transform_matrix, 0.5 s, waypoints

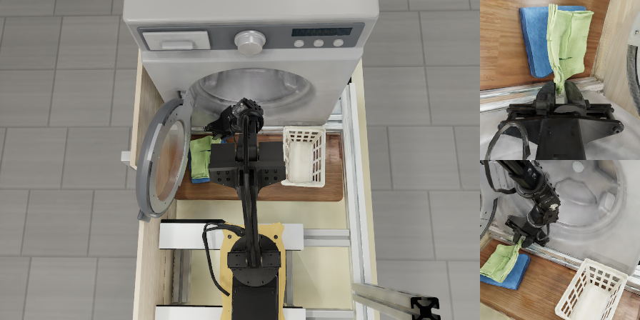R 283 89 74, -3 50 -87, -14 86 49, 10. Camera 1 -1 965, 24 4 -97, 3 -100 -4
matrix: -0.989 -0.143 -0.034 0.283 -0.141 0.857 0.495 0.089 -0.041 0.495 -0.868 0.074; gripper: 0.010

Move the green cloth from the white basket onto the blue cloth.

matrix: -0.992 -0.117 -0.046 0.278 -0.125 0.865 0.485 0.082 -0.017 0.487 -0.873 0.066; gripper: 0.000
